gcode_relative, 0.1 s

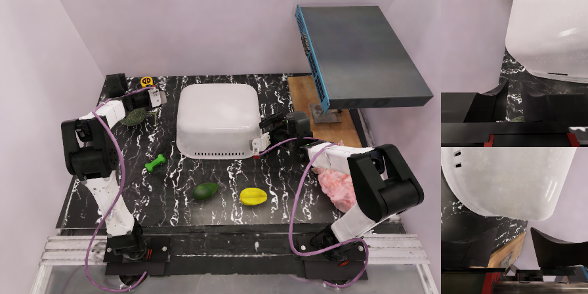R 409 -138 87, 62 57 -53, 54 18 82, 82. L 538 251 133, 50 -80 -32, -73 -19 -66, 26. Camera -116 24 852, 50 2 -86, 0 -100 -2

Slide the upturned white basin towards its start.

T1 G91 G1 X-15.5 Y-2.8 Z13.5 A-0.7 B2.0 C-1.7 S83.4
T2 G91 G1 X9.0 Y-1.4 Z-3.8 A-1.5 B8.1 C3.4 S12.7
